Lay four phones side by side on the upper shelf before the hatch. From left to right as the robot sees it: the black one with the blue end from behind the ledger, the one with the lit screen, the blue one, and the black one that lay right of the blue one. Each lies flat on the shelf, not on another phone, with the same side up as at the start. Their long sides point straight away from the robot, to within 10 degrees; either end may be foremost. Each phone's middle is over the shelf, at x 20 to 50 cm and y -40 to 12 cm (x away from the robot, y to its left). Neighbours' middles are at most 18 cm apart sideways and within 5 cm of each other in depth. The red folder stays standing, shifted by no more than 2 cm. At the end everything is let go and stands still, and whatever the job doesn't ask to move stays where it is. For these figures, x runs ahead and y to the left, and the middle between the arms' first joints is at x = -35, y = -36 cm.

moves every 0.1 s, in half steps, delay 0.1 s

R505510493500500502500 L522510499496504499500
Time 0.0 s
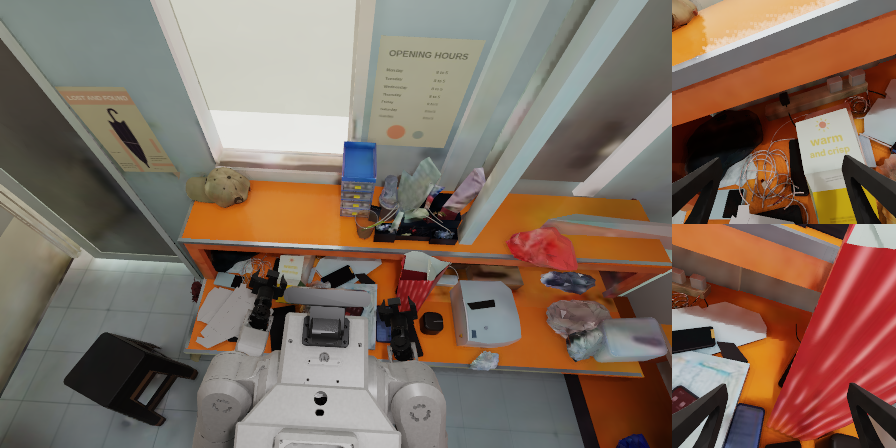C557 R564811363506539592596473505089e567799204 L441812389503537593594531484089e420812234

R506522487499498504500 L544522498492508497500
R511534480497496505500 L564530499489514495500
R513544476495496507500 L569530502487514496500
R513542476495496507500 L565532503488514498500
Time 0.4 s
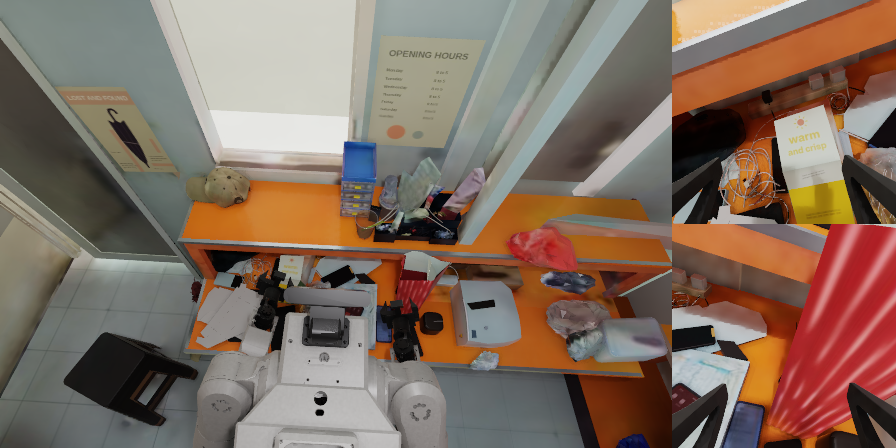C557 R567815360504539592597475506089e567796202 L452816388511543589593526475089e420813235

R514544474495496507500 L567528502490514497500
R514546474495496507500 L567530502488514498500
R518550471493496507500 L569532502488514498500
R509536478495496505500e488490486 L543520506494510499500
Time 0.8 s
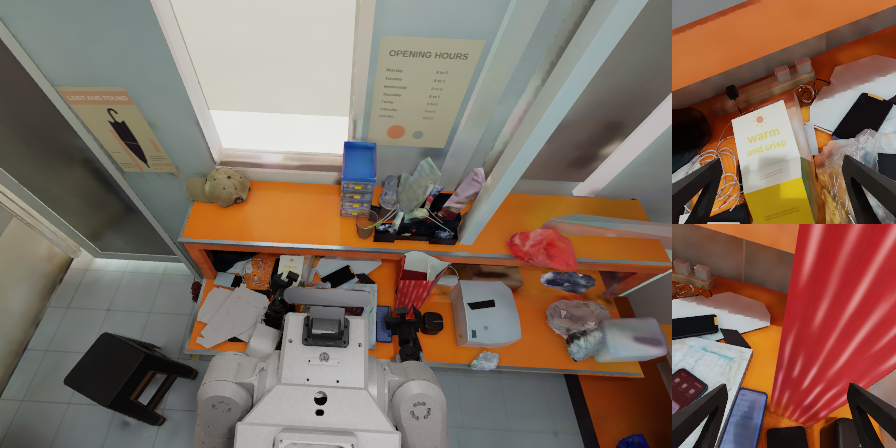C557 R570822356500541591598480509089e568793198 L466822387522550584591521464089e421815240

R509534478497496505500e482490486 L541520504492510499500
R513538476497498507500 L555528500488512498500e518512524
R516548471495498509500 L569532502487514496500e525514531
R513540476495498505500 L549520503493508497500
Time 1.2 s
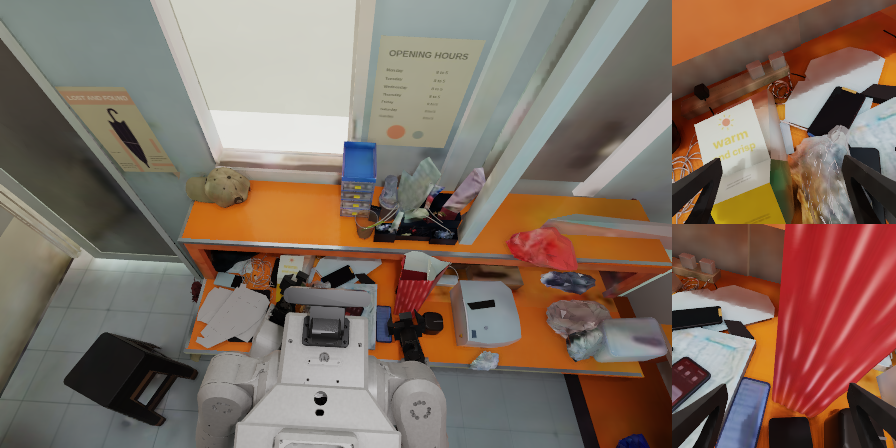C557 R573827352497542591598484511089e567791196 L476827387530555578588517455089e422816244

R511536478497496505500 L547520505494508499500
R511536478497494507500e481496493 L559526502490512497500
R518546473495496507500e475496492 L570532506488514498500
R515538478495500505500 L549518505492510497500
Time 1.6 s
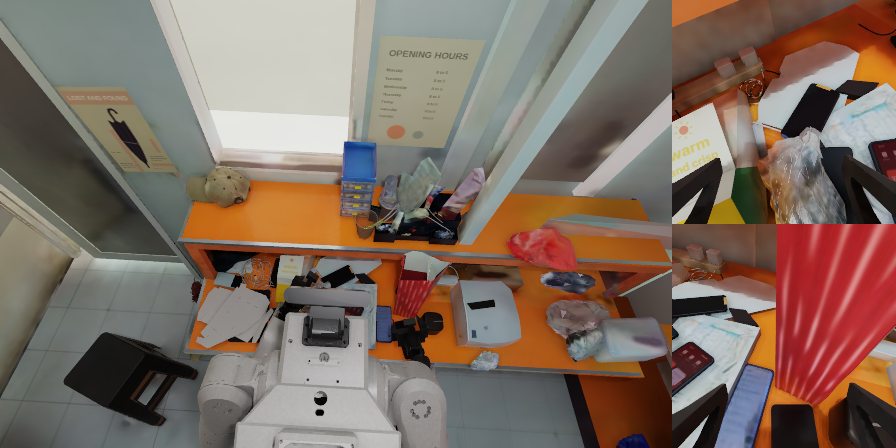C557 R577833349493544590598486515089e567789194 L487831386536559572584512447089e424818249

R507536479497498507500 L544520508492510499500
R509538477497496508500e479500497 L554530508490512499500
R516548473495496507500e473502498 L568536512490514499500e529514544
R515538480 L548520511494510499500e528510528
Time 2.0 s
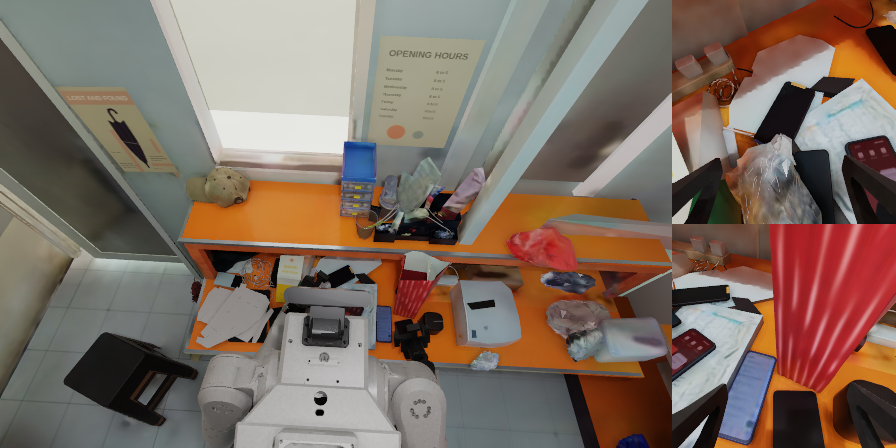C557 R580839345489545589598491517089e564789193 L497837387544563564579506440089e427820255

R508534483499500504500 L543522516494510499500
R508538483499496506500 L555534516490514501500
R517548477495496507500e477510505 L562542523490516501500
R514538482495498505500e465512509 L541522518494510501500
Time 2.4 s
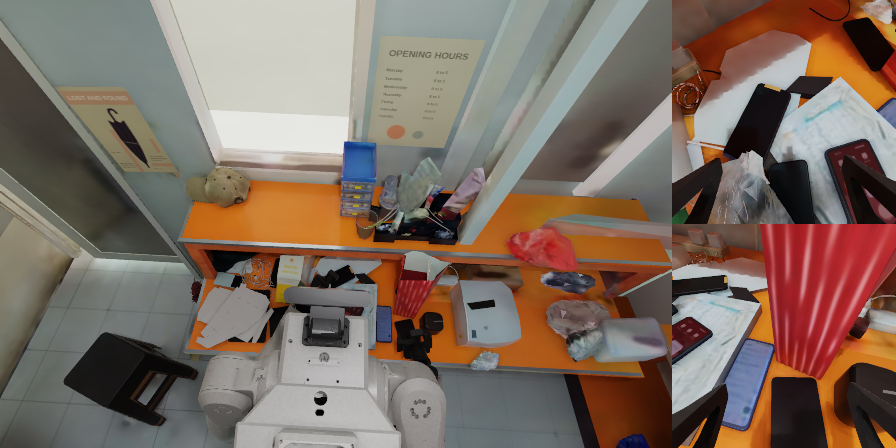C557 R581846341485547587598494520089e560790194 L507843389549567556574502432089e430822262

R512532488499502504500 L536524525496510503500
R503538490499498508500 L548534527494514503500
R514550484497496507500e482516515 L556546536493518505500
R514538488e474518516 L535524531497510505500
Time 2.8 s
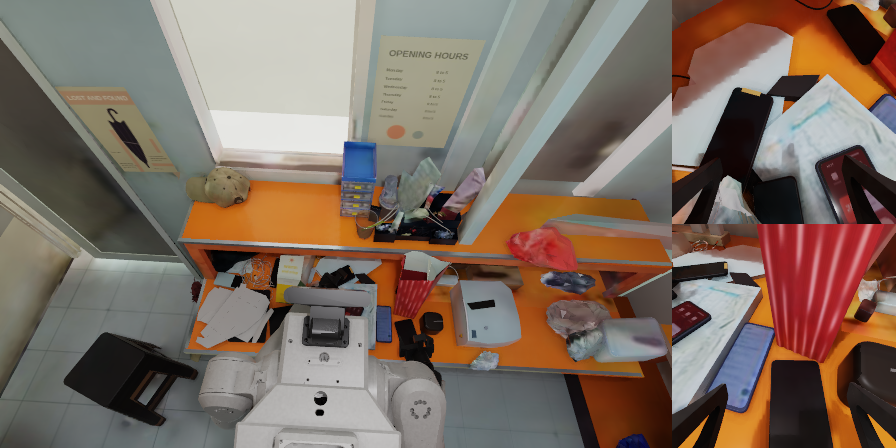C557 R584853338482548586598498521089e557792195 L515850392553570548567500426089e432823272

R512532498 L529522536499510504500e522502551
R500542498501498506500 L538536537497516505500e523500559
R507554495499498506500 L541552549495518507500
R507540495e482518519 L528526540499510506500
